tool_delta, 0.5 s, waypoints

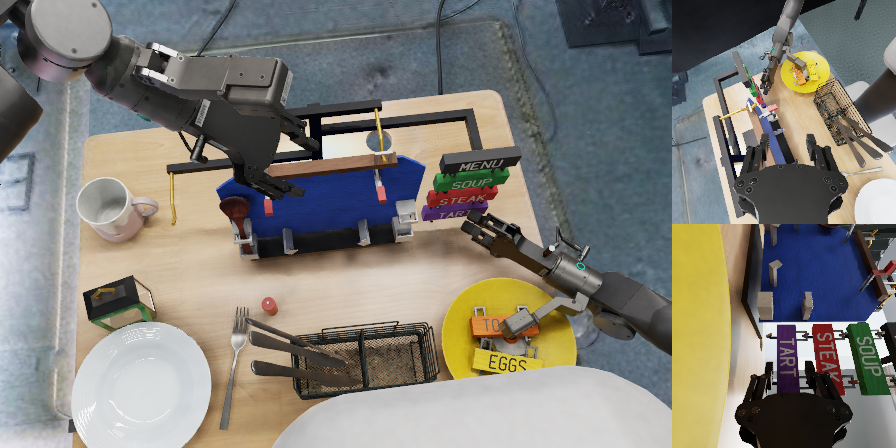R 221 838 325, -84 0 55, 0 -100 0, 41. L -40 550 280, 72 68 -12, -27 13 -95, 49. Camera 912, 0 93 36, 100 0 0

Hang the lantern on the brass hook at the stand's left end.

R501499487500500500501 L328579451479465554501
